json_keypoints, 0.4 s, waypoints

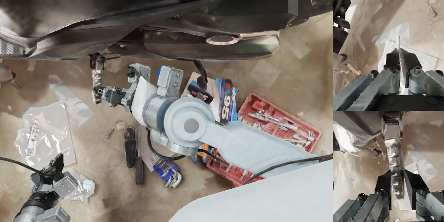R 449 128 279, 58 54 -61, -9 -71 -70, 18. L 346 272 164, 74 -28 -61, -67 -33 -66, 5. Camera 101 63 1217, 26 -7 -96, -27 -96 0
{"right": {"points": [378.9, 63.8, 352.3, 450.5, 141.8, 292.7, 447.2, 114.9, 265.8]}, "left": {"points": [257.2, 306.0, 237.0, 337.8, 267.8, 155.8, 354.5, 276.0, 172.3]}}

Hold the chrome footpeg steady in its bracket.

{"right": {"points": [379.2, 63.7, 352.7, 450.2, 139.4, 290.4, 447.4, 117.3, 268.3]}, "left": {"points": [299.4, 296.1, 285.3, 389.2, 251.2, 218.9, 399.3, 250.1, 236.2]}}
